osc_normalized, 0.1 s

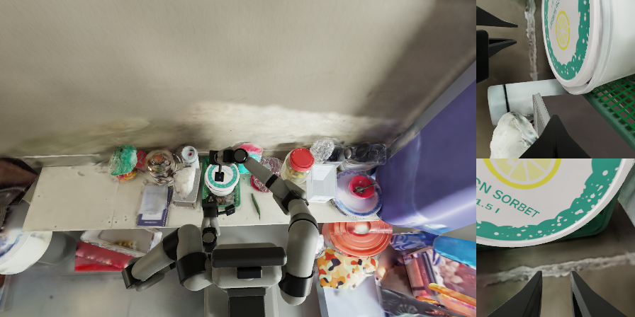R 531 99 167, 40 16 -90, 1 98 17, 21. L 349 133 156, 94 0 -34, -34 0 -94, 0. Camera -90 35 1350, 46 -3 -89, -4 -100 1

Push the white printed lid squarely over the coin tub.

[-0.072, -0.021, 0.018, 0.095, 0.008, -0.008, 0.56, 0.000, 0.000, 0.000, 0.000, 0.000, 0.000, 1.00]
